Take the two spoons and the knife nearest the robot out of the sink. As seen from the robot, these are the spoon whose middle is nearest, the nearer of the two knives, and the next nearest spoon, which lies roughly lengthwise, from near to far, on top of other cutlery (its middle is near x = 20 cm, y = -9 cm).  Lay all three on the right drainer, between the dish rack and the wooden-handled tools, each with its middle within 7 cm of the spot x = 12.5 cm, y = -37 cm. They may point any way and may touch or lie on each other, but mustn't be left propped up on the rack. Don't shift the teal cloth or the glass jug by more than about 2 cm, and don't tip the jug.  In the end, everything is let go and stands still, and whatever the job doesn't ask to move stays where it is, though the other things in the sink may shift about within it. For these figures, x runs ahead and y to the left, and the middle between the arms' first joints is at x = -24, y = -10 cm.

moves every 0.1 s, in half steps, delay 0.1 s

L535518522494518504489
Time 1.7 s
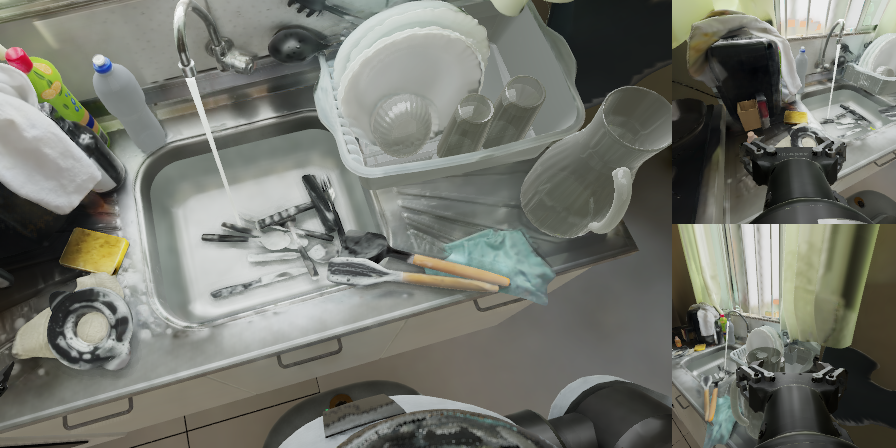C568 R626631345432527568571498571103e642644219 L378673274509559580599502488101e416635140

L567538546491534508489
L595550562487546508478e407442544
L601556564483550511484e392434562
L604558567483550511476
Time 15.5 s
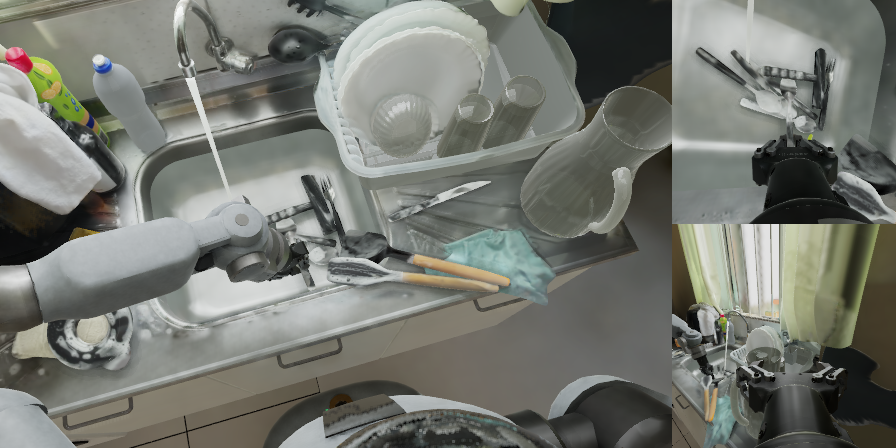C568 R626631345432527568571498571102e642644219 L481734320527596511587471539015e388623271

L483430494498530499490
L483420511513536506490
L486418527526538509490
L491420520528542510490e492434491
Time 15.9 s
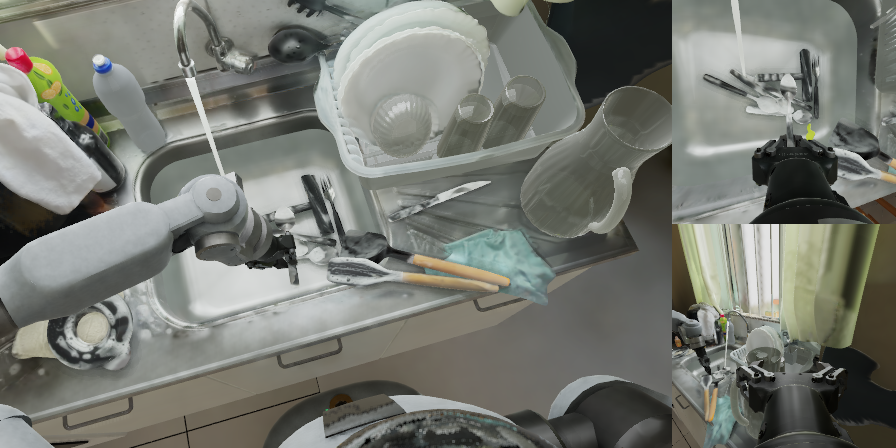C568 R626631345432527568571498571102e642644219 L477720321525596510595473514015e384620265

L494424517526542509490e495432490
L495434509523544508490
L501440503520546505490
L506444502519546500490
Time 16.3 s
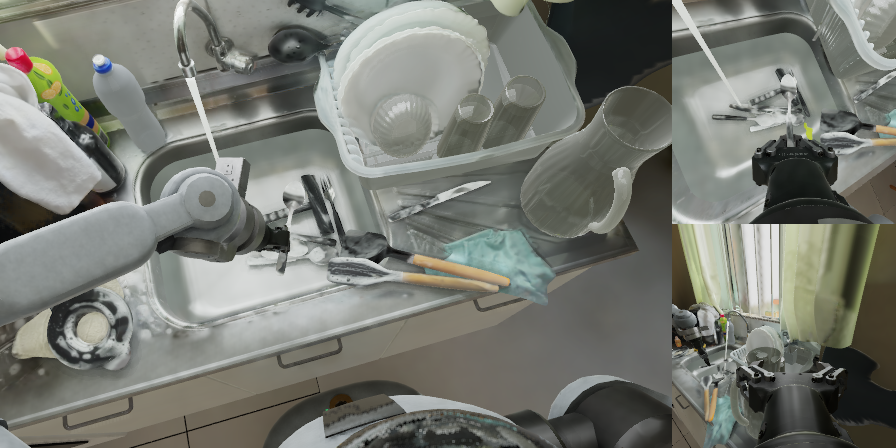C568 R626631345432527568571498571102e642644219 L475707322525595518595479478015e384607262

L510444501518546498490e518376485
L506454496515544499490e537344490
L499458497514540503490
L497480497506520502490
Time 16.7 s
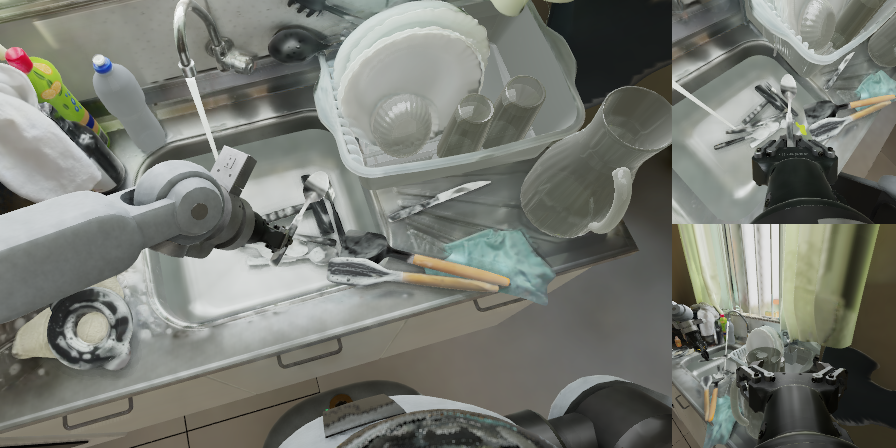C568 R626631345432527568571498571102e642644219 L478697322533592519582482446015e386590260

L500494500e511478499
Le508486503
L501496503
L501496503
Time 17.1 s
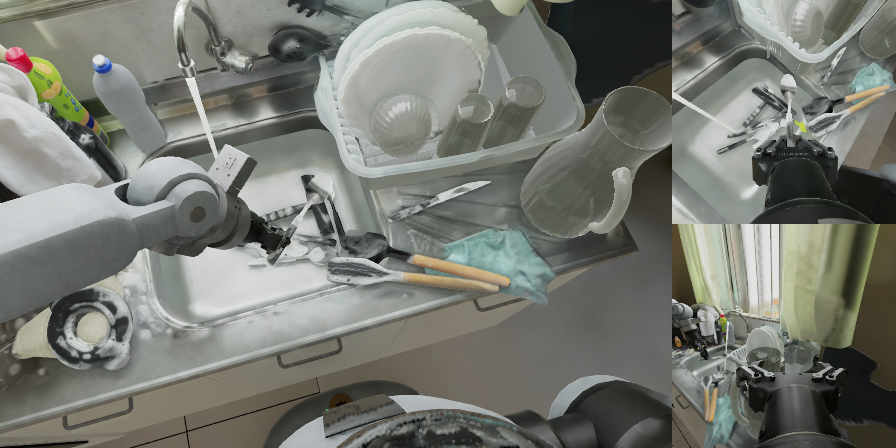C568 R626631345432527568571498571102e642644219 L477696322532593519581483445015e388584260

L503496503
L503496503
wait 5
L514500503503518499490
L528500503504534499490
L538500507504542499490e540474537
L544502509504548499490e548474544
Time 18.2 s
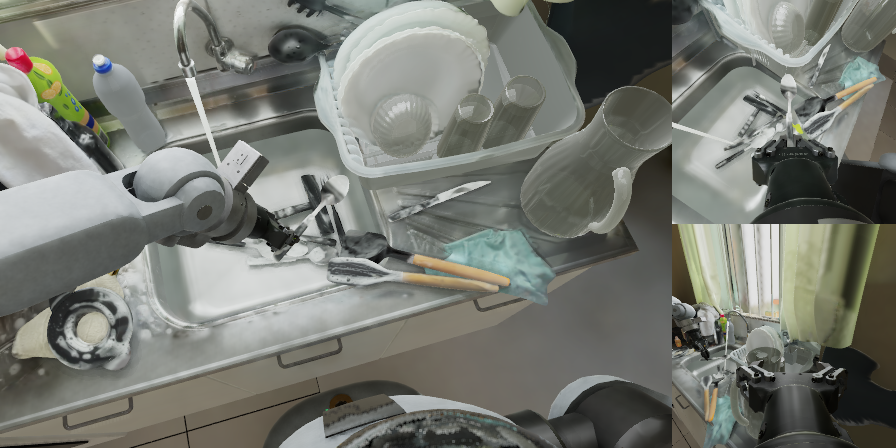C568 R626631345432527568571498571102e642644219 L484695322538592514566484427015e393583264

L550502513505550498490
L561502515505550498490
L588502515503542499490e591474567
L610500519503536499490e617468572
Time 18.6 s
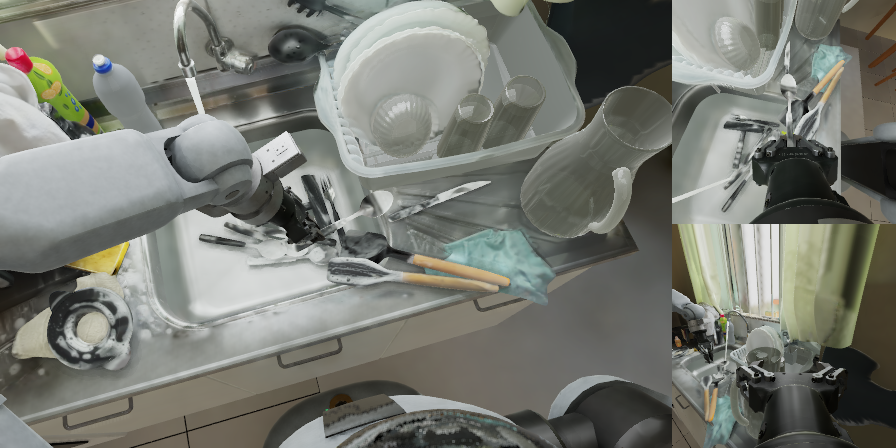C568 R626631345432527568571498571102e642644219 L502695324542591501532485406015e409579277

L612502519503522503490
L613504522501508503490
L621506518499506502490
L616510519499506502490e605512545
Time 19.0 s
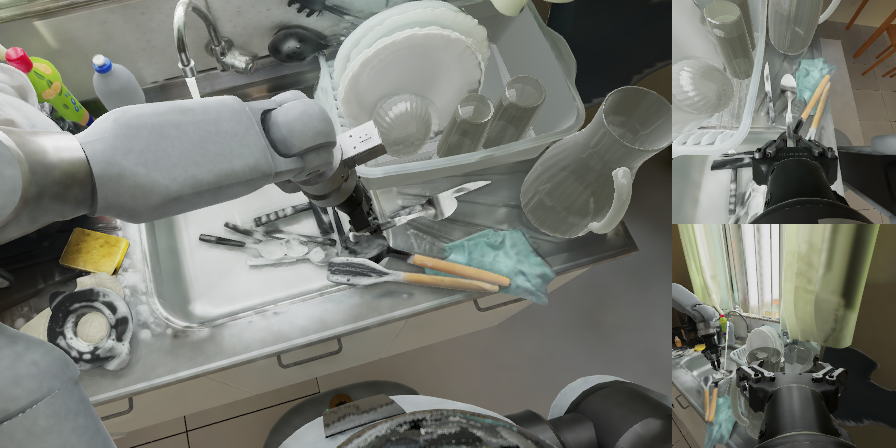C568 R626631345432527568571498571102e642644219 L523696327541591497524486404015e427579288

L595526520e591520538
L573544521
L547552516
L537550510
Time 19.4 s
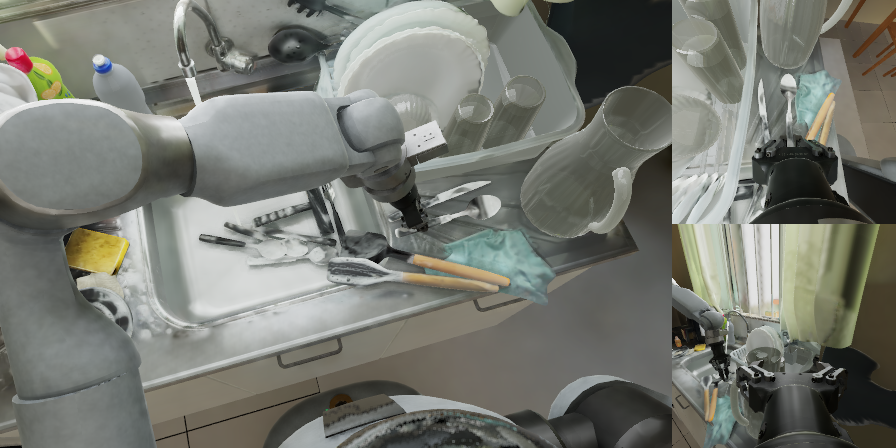C568 R626631345432527568571498571102e642644219 L540704329540592496523486404015e440587296

L518538508
L509528503
L502514505502500501514
L500508500500500500510
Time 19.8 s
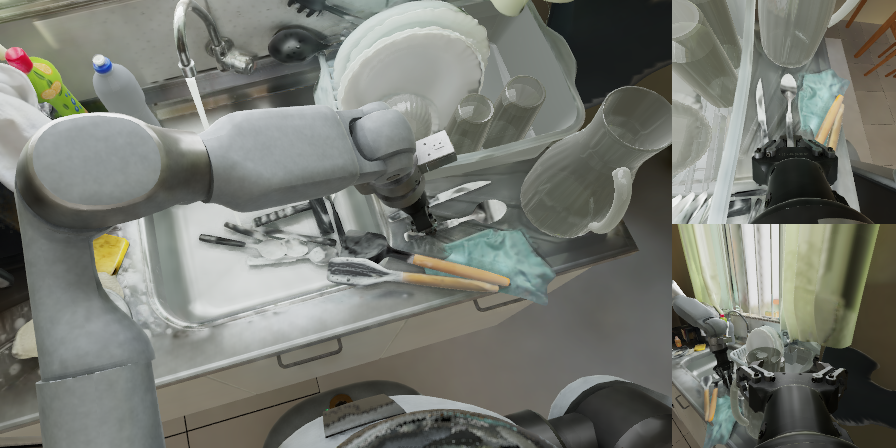C568 R626631345432527568571498571102e642644219 L542710330540591497523486404016e440597299

L500502500500500500507
L497502501
hold
hold
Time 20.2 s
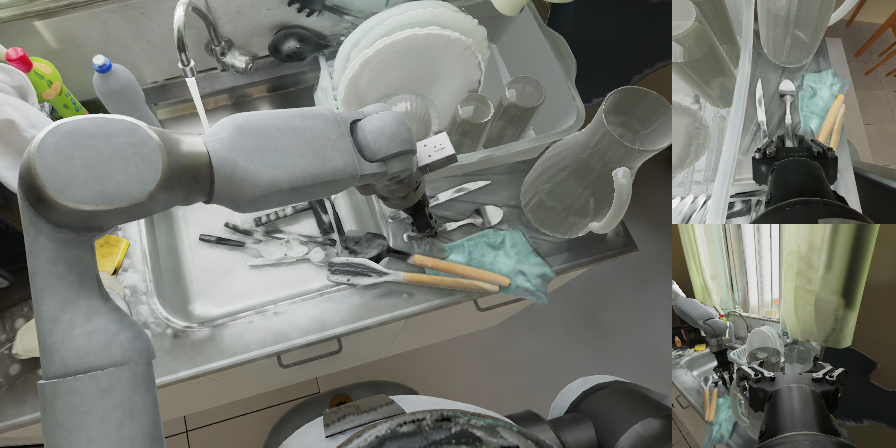C568 R626631345432527568571498571102e642644219 L542710330540591497522487403024e438596298

hold
L487470495
L474438491
L437438497503502499500e455424464
L403458500505506498500e440428454
L373486505507506498507
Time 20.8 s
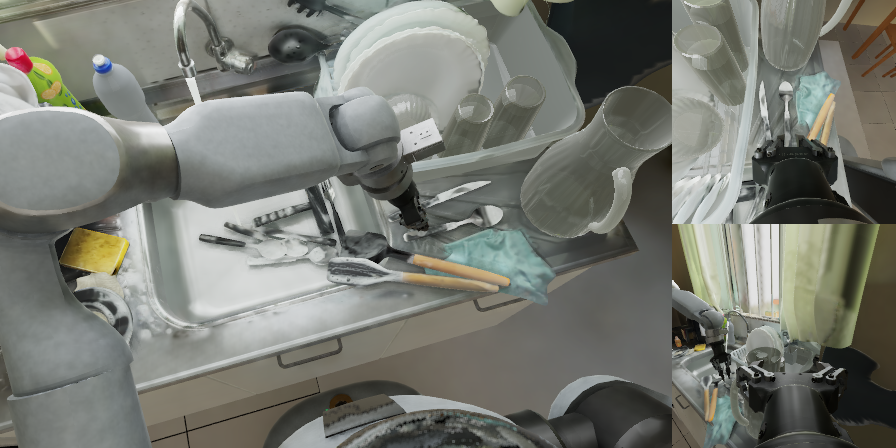C568 R626631345432527568571498571102e642644219 L527698332542591499520490403025e428587292

L373498501506506496507
L373506494506506496506
L374508492506508496500e422480444
L375510489506508496500e427486441
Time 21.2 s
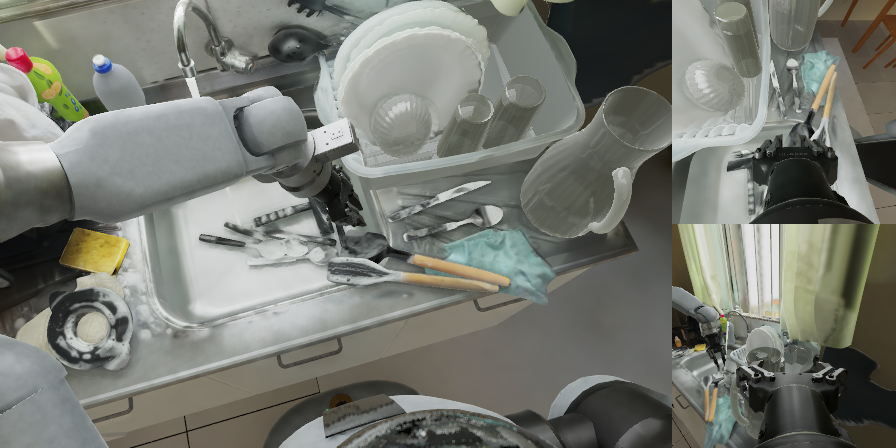C568 R626631345432527568571498571102e642644219 L501699332546589502514494401031e410583280

L372514490508508496500
L377522487506506494500
L382528487504506495500
L390542488503504497500
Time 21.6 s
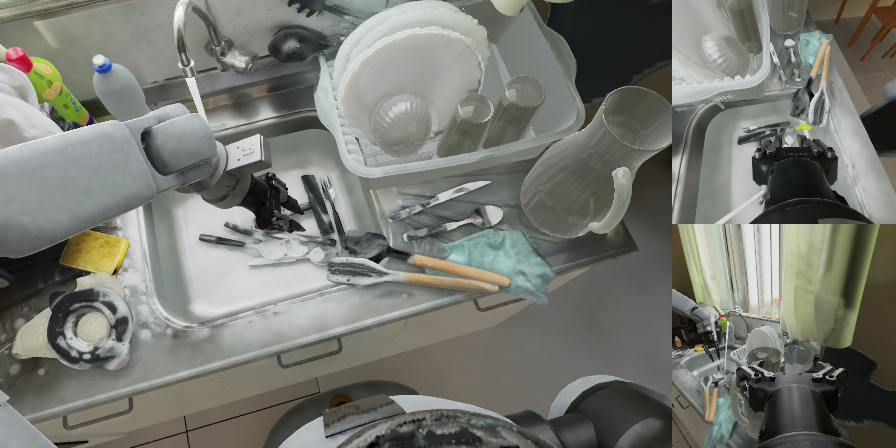C568 R626631345432527568571498571102e642644219 L478703330549587503509499400031e398584271

L399552493503502497500e448540461
L412566486e456548474
L422574488
L434572488
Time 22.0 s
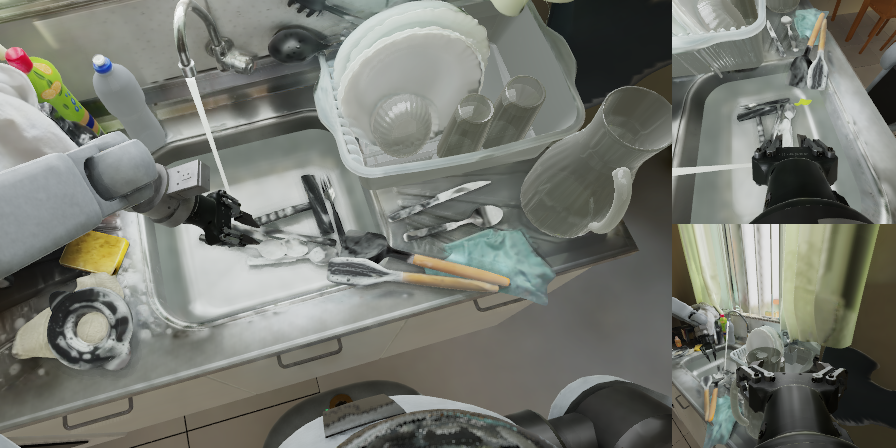C568 R626631345432527568571498571102e642644219 L458717328550586504507500400031e389592265

L436570491
L463540496
L485514499
hold
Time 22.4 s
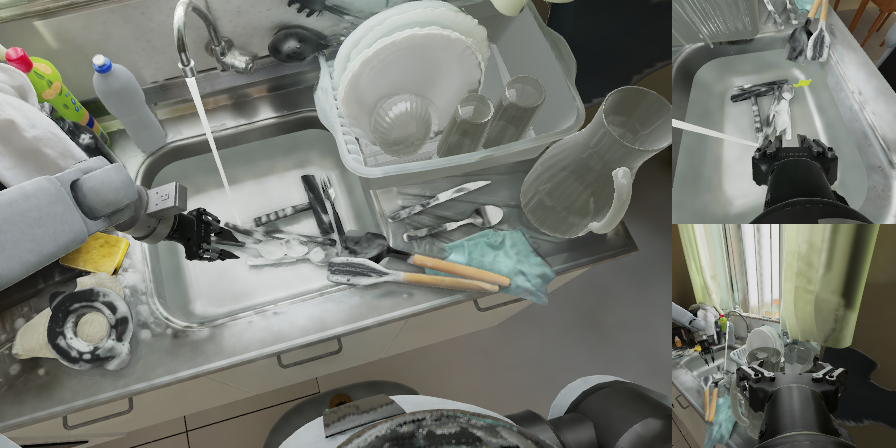C568 R626631345432527568571498571102e642644219 L452724327550587504508499400031e387597265

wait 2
L506524500
L513550500
L518566496
L517566500500502500500
